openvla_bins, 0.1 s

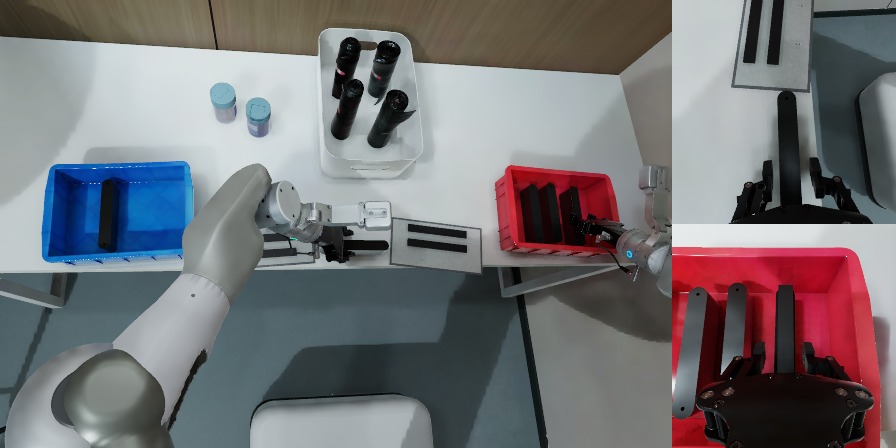R 527 -10 948, -11 -33 94, 99 6 14, 35. L 20 36 857, 47 23 85, 6 95 -30, 35. Camera 875, 15 -29 -94

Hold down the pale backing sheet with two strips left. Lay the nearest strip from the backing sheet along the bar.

127 122 119 128 128 123 128 138 127 126 135 131 114 131
